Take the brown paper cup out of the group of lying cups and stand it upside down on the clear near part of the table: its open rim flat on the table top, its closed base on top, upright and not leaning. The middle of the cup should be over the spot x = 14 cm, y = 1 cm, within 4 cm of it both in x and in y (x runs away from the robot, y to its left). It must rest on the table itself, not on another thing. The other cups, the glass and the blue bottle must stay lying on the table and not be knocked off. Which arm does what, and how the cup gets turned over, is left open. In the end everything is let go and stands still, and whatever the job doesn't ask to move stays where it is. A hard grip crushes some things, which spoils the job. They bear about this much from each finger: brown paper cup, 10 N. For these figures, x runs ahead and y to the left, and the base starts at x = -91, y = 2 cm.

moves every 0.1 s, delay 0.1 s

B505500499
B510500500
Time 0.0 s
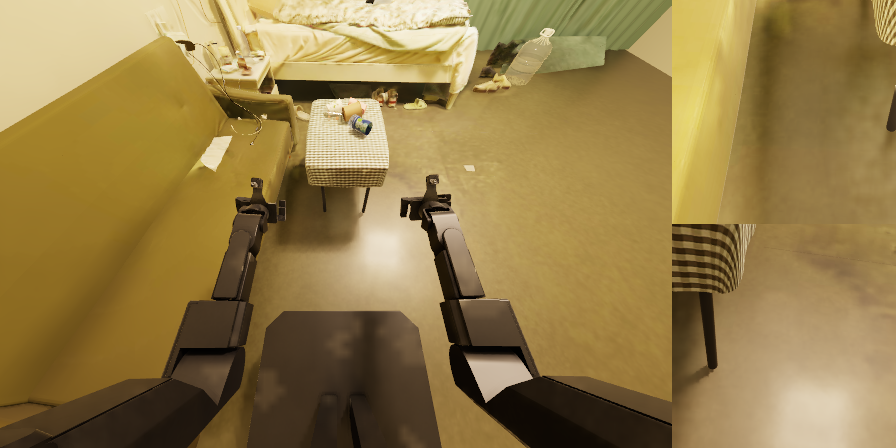C559 R569630350506552585599488501099e577608233 L439632349492553584599514500099e432608232

B515500500
B519500500
B521500499
B521500500
B521500500
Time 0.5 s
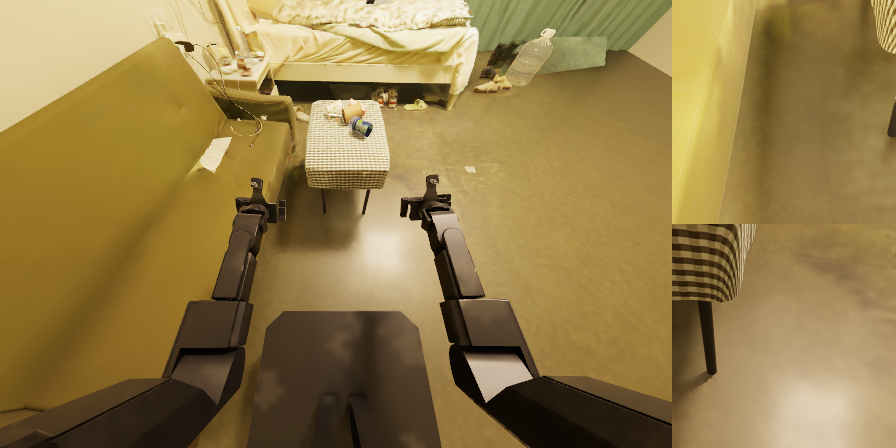C559 R569630350506552585599488501099e577608232 L439632349492553584599514500099e432608231

B521500500
B521500500
B521500500
B521500500
B521500500
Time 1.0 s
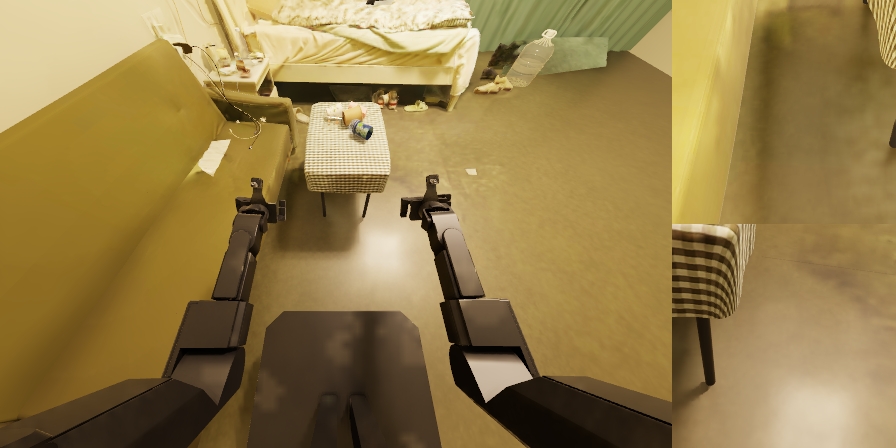C559 R569630350506552585599488501099e577608232 L439632349492553584599514500099e432608231

B521500500
B521500500
B521500500
B520500500
B520500500
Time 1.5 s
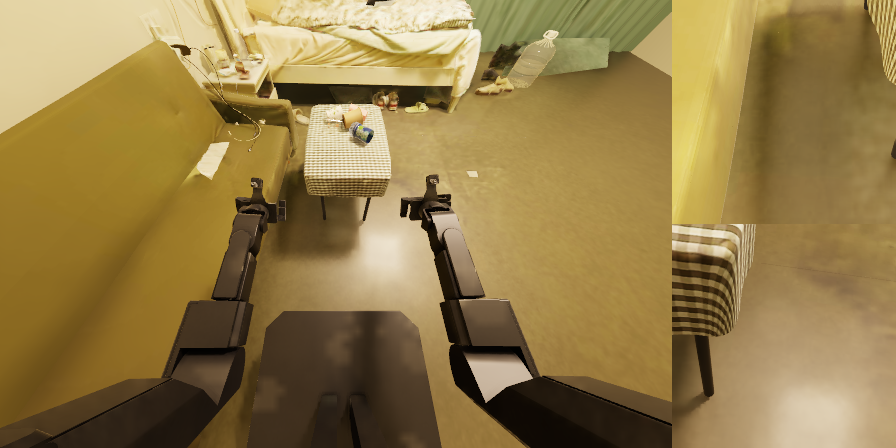C559 R569630350506552585599488501099e577608232 L439632349492553584599514500099e432608231

B520500499
B521500500
B521500500
B521500500
B521500500
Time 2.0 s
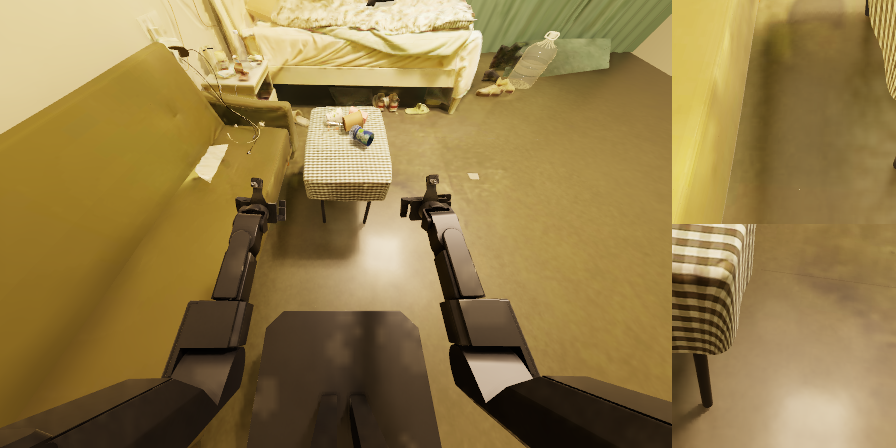C559 R569630350506552585599488501099e577608232 L439632349492553584599514500099e432608231

B521500500
B521500500
B521500500
B521500500
B521500500
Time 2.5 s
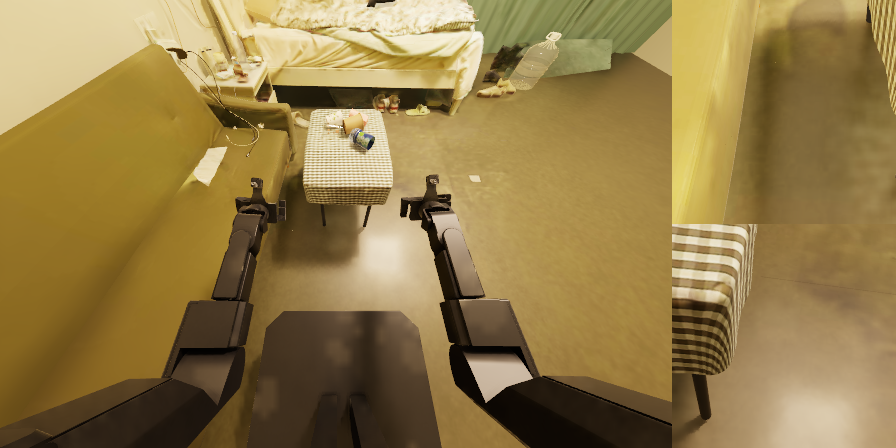C559 R569630350506552585599488501099e577608232 L439632349492553584599514500099e432608231

B521500500
B521500500
B521500500
B520500500
B520500500
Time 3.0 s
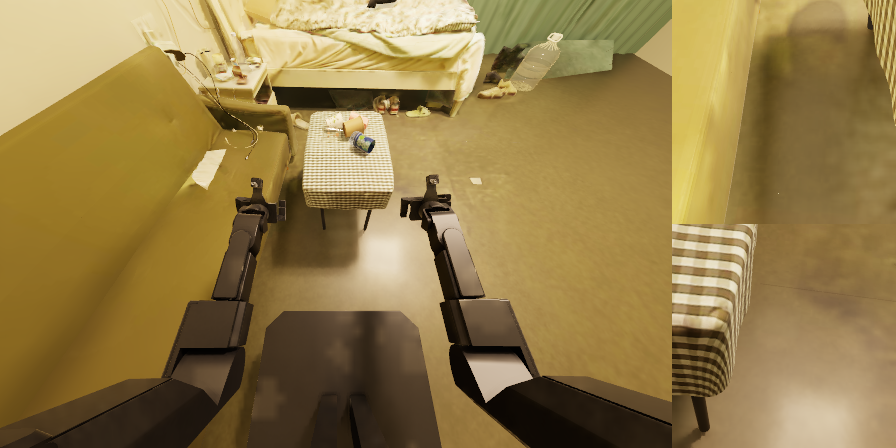C559 R569630350506552585599488501099e577608232 L439632349492553584599514500099e432608231

B520500500
B521500500
B521500500
B521500500
B521500500
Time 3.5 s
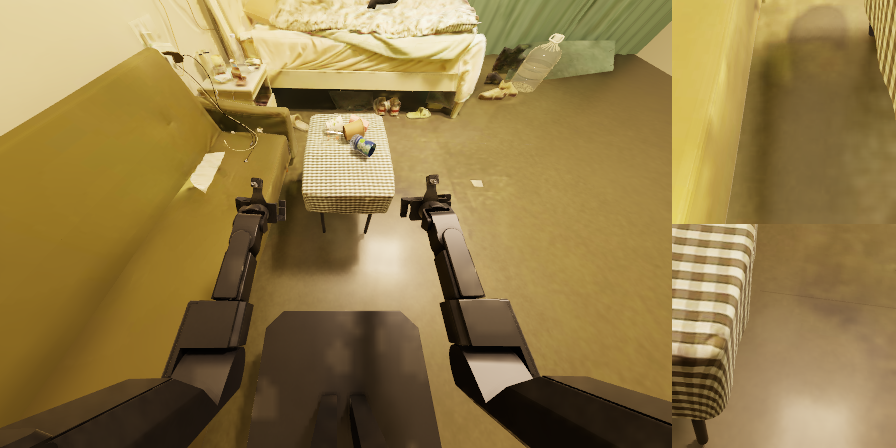C559 R569630350506552585599488501099e577608232 L439632349492553584599514500099e432608231

B521500500
B521500500
B521500500
B521500500
B521500500
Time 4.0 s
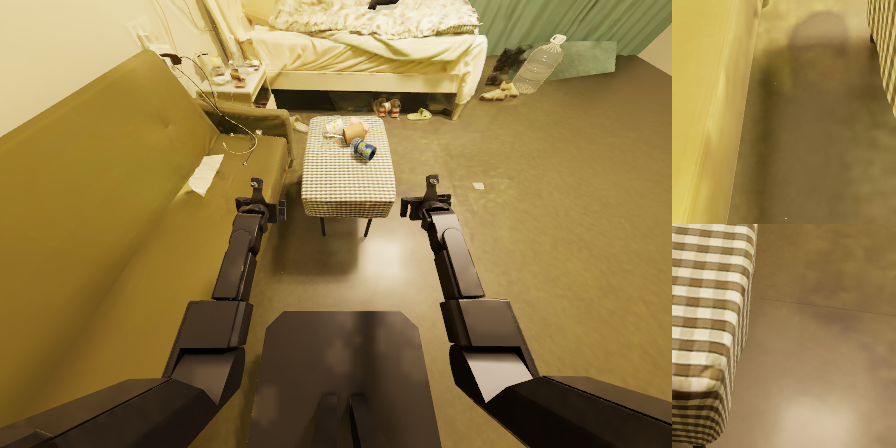C559 R569630350506552585599488501099e577608232 L439632349492553584599514500099e432608231

B521500500
B521500500
B521500500
B521500500
B520500500
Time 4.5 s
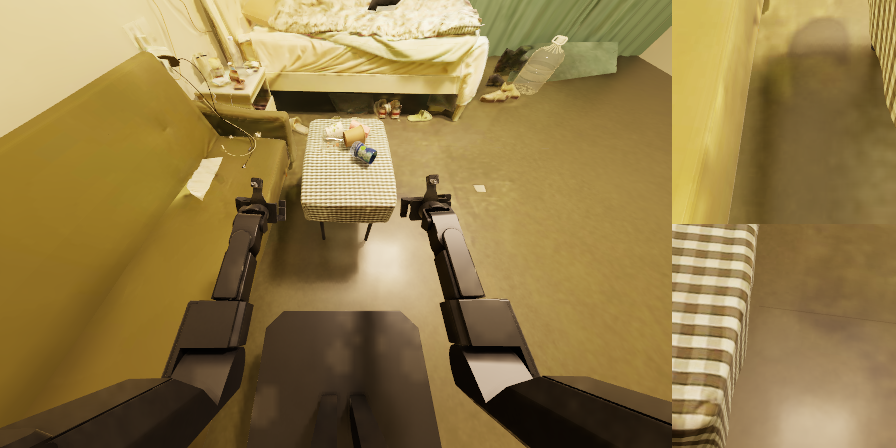C559 R569630350506552585599488501099e577608232 L439632349492553584599514500099e432608231

B520500500
B520500500
B521500500
B521500500
B521500500
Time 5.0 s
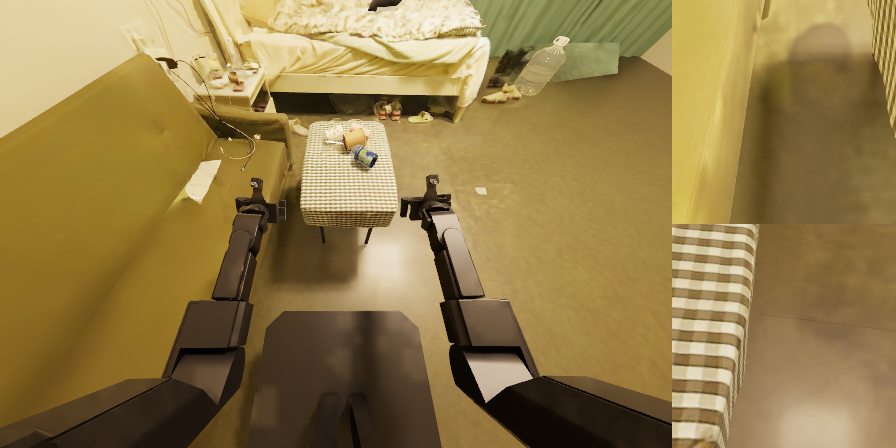C559 R569630350506552585599488501099e577608232 L439632349492553584599514500099e432608231

B521500500
B521500500
B521500500
B521500500
B521500500
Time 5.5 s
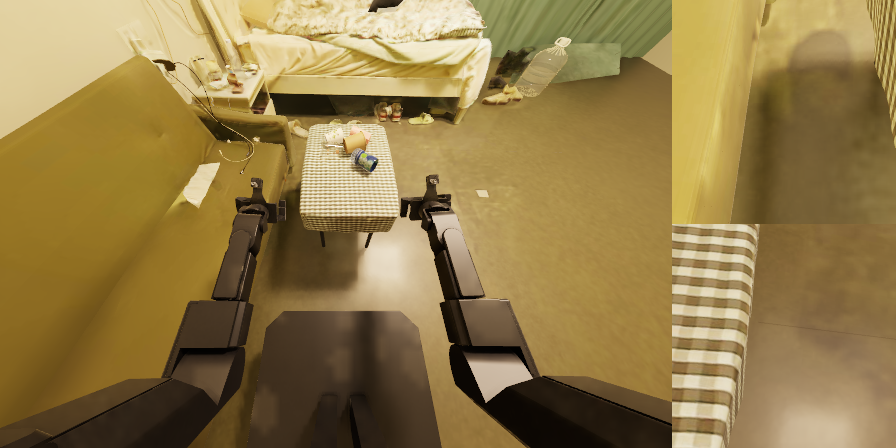C559 R569630350506552585599488501099e577608232 L439632349492553584599514500099e432608231

B521500500
B521500500
B521500500
B521500500
B521500500
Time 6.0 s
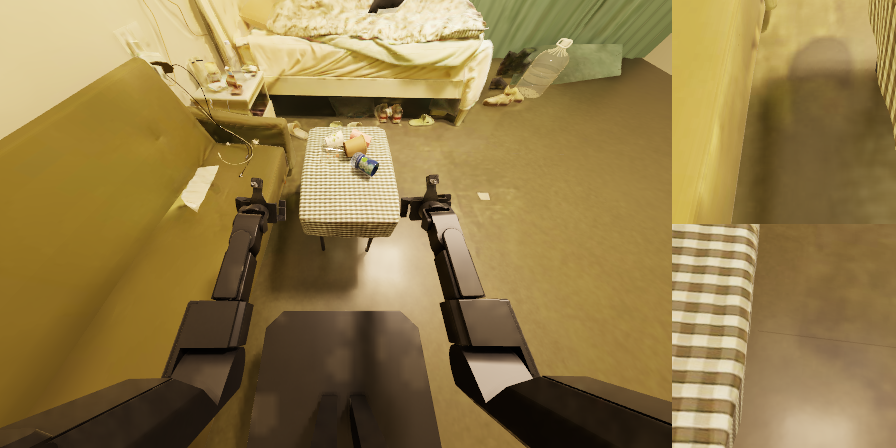C559 R569630350506552585599488501099e577608232 L439632349492553584599514500099e432608231

B520500500
B520500500
B520500500
B521500500
B521500500
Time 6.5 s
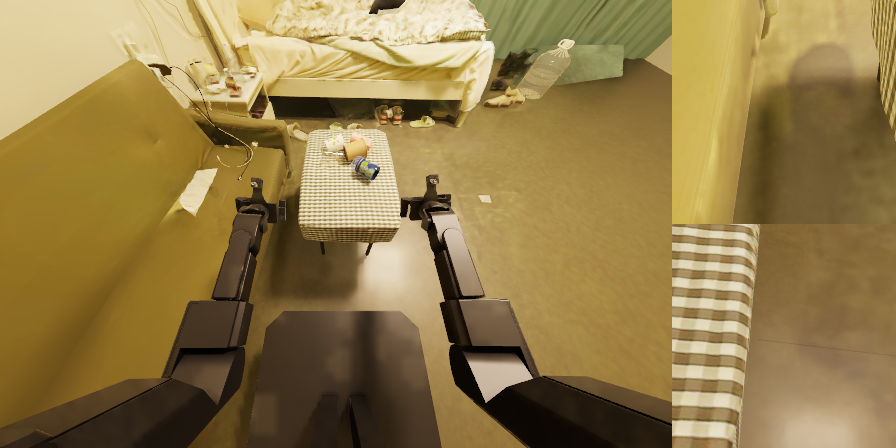C559 R569630350506552585599488501099e577608232 L439632349492553584599514500099e432608231

B521500500
B521500500
B521500500
B521500500
B521500500
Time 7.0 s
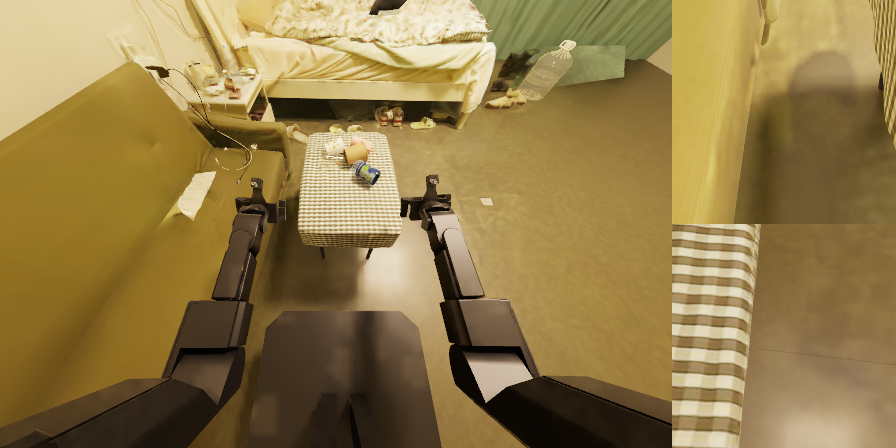C559 R569630350506552585599488501099e577608232 L439632349492553584599514500099e432608231

B521500500
B521500500
B521500500
B521500500
B521500500
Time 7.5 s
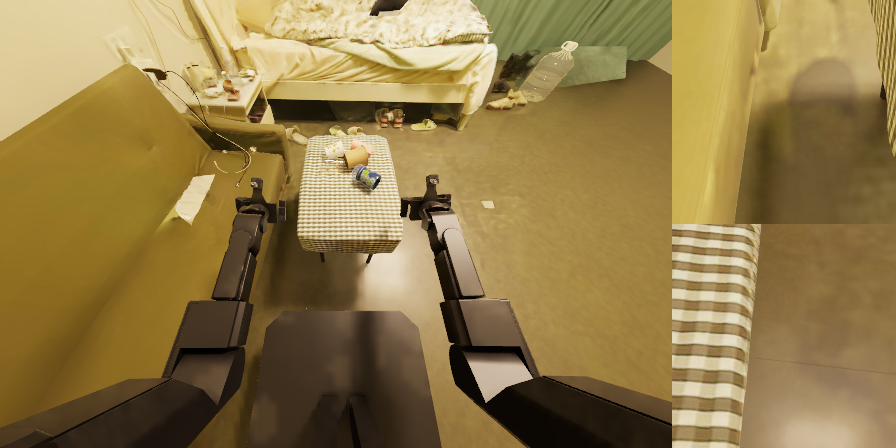C559 R569630350506552585599488501099e577608232 L439632349492553584599514500099e432608231

B520500500
B520500500
B520500500
B521500500
B521500500
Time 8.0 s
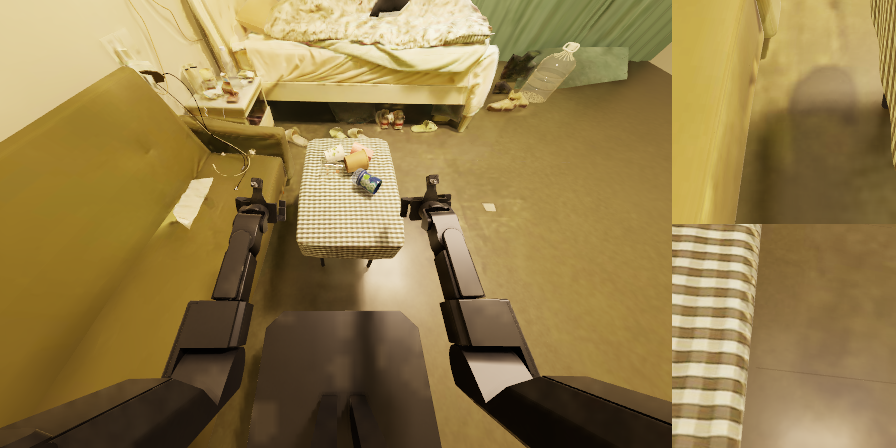C559 R569630350506552585599488501099e577608232 L439632349492553584599514500099e432608231

B521500500
B521500500
B521500500
B521500500
B521500500
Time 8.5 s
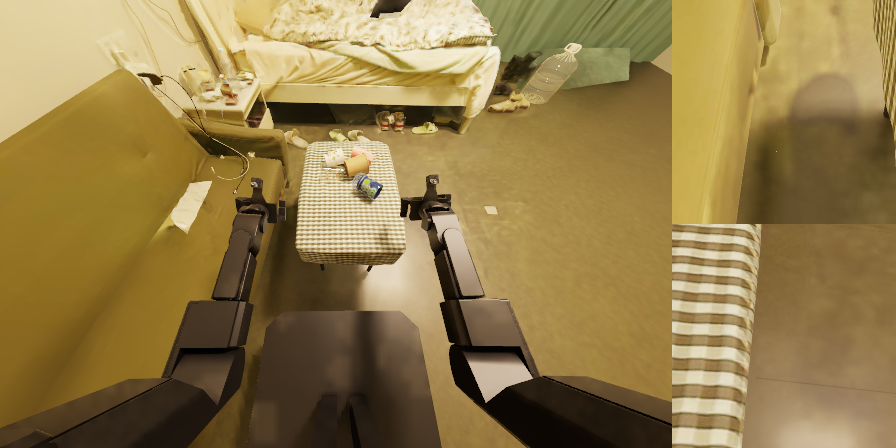C559 R569630350506552585599488501099e577608232 L439632349492553584599514500099e432608231

B521500500
B521500500
B521500500
B521500500
B521500500
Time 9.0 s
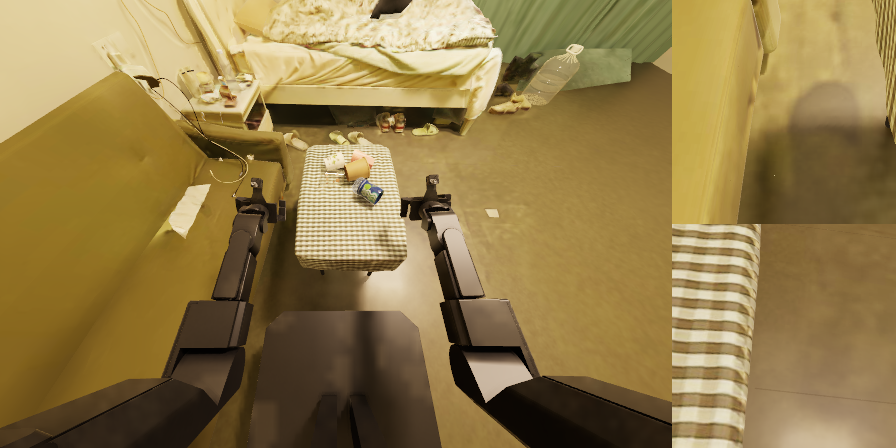C559 R569630350506552585599488501099e577608232 L439632349492553584599514500099e432608231

B521500500
B520500500
B520500499
B520500499
B521500500
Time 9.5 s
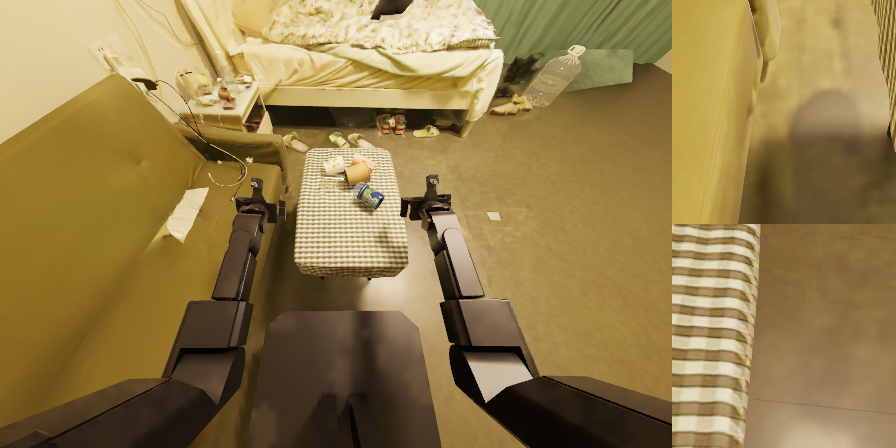C559 R569630350506552585599488501099e577608232 L439632349492553584599514500099e432608231

B521500500
B521500500
B521500500
B521500500
B521500500
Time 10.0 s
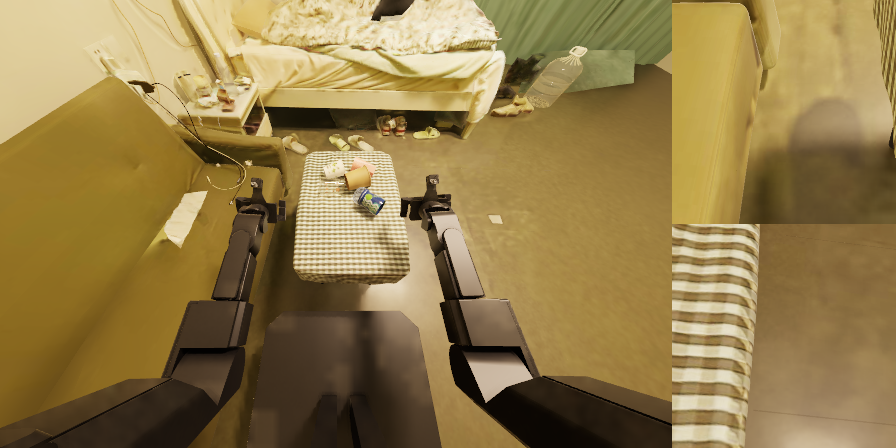C559 R569630350506552585599488501099e577608232 L439632349492553584599514500099e432608231

B521500500
B521500500
B521500500
B521500500
B521500500
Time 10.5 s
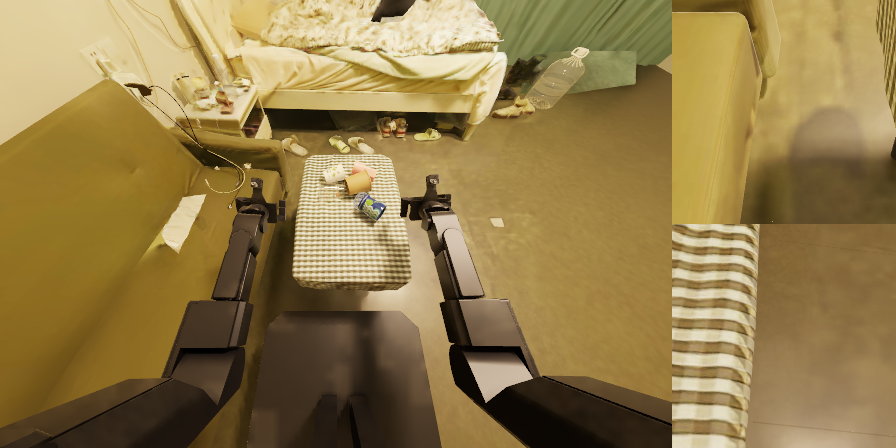C559 R569630350506552585599488501099e577608232 L439632349492553584599514500099e432608231

B521500500
B521500500
B520500500
B520500500
B520500500
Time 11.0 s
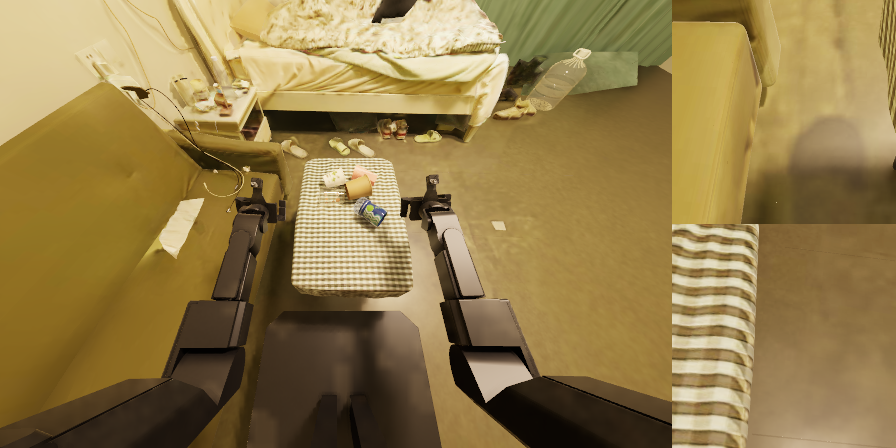C559 R569630350506552585599488501099e577608232 L439632349492553584599514500099e432608231

B521500500
B521500500
B521500500
B521500500
B521500500
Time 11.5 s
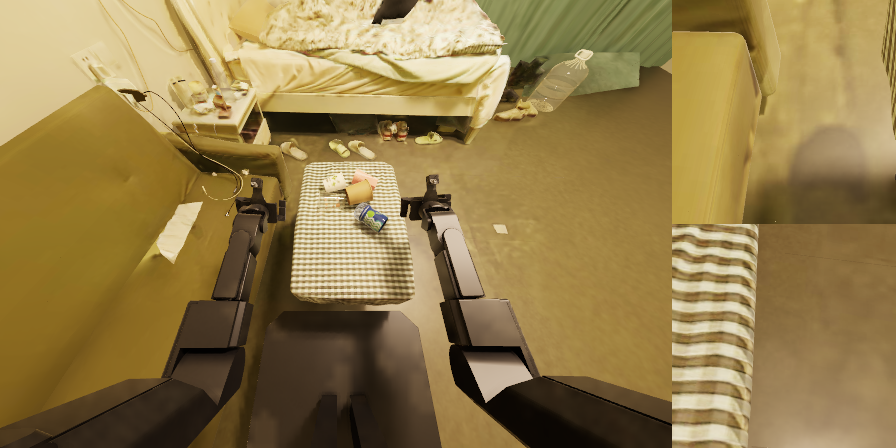C559 R569630350506552585599488501099e577608232 L439632349492553584599514500099e432608231

B521500500
B521500500
B521500500
B521500500
B521500500
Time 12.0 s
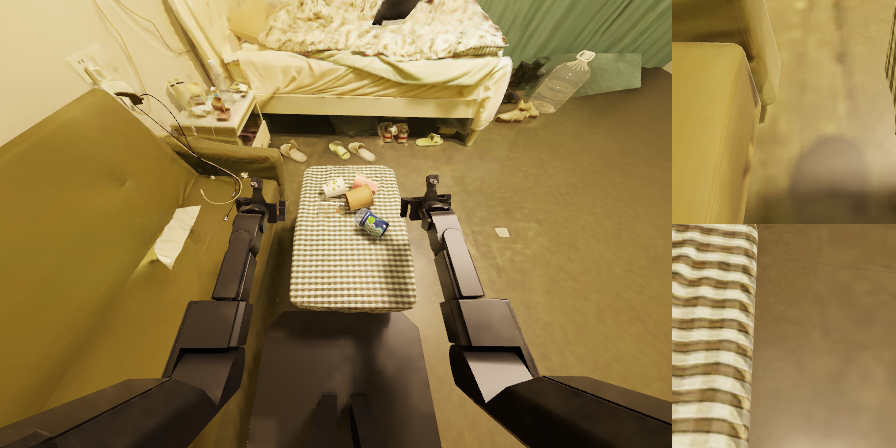C559 R569630350506552585599488501099e577608232 L439632349492553584599514500099e432608231

B521500500
B521500500
B520500500
B520500500
B520500500
